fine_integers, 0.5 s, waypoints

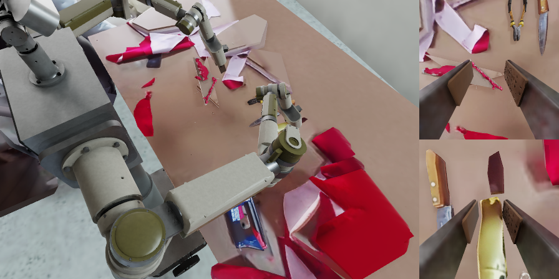R 725 -150 54, 40 -6 -91, -13 -99 1, 35. L 568 194 195, 30 -5 -95, -15 -99 0, 45. Camera 78 -486 983, 27 42 -86, 84 -54 0
72502,-14968,5442,30344,-1988,6444,3497,56798,19449,19540,30701,-2288,4850,4470

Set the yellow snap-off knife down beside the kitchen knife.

72538,-14904,3250,30344,-1988,6444,0,56738,19285,19375,30809,-2227,4809,4399
